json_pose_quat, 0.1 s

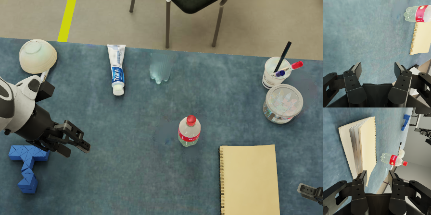R 243 -394 121, 41 80 -44, 2 48 88, 40. L 316 151 150, -21 -59 -78, 1 -80 60, 60. Camera 48 -63 1008, 41 2 -91, 4 -100 0
{"right": {"position": [0.243, -0.394, 0.121], "rotation": [0.176, 0.113, 0.841, 0.498], "gripper": 0.040}, "left": {"position": [0.316, 0.151, 0.150], "rotation": [0.317, 0.943, -0.030, -0.099], "gripper": 0.060}}

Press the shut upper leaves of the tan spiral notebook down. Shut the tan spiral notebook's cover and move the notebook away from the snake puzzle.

{"right": {"position": [0.242, -0.394, 0.117], "rotation": [0.173, 0.115, 0.844, 0.494]}, "left": {"position": [0.316, 0.151, 0.151]}}
